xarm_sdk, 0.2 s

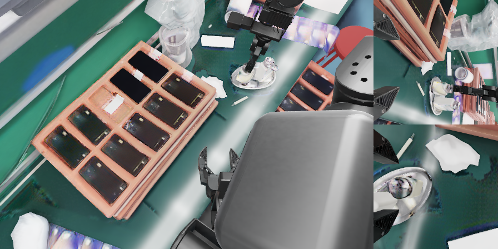R 224 -524 127, 4 -4 -100, 15 -99 4, 74. L 165 -145 150, 42 -81 -40, -89 -45 -3, 77. Camera 163 56 844, 18 -30 -94, -86 -52 0
right.set_servo_cartesian([223.8, -523.9, 126.9, 177.6, -1.9, 8.6])
right.set_gripper_position(582)
left.set_servo_cartesian([165.0, -144.6, 149.5, -176.4, -66.3, -66.7])
left.set_gripper_position(602)

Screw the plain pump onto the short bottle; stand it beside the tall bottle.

right.set_servo_cartesian([229.4, -523.6, 162.9, 177.5, -2.9, 8.9])
right.set_gripper_position(583)
left.set_servo_cartesian([165.0, -144.6, 149.6, -176.5, -66.2, -66.6])
left.set_gripper_position(604)
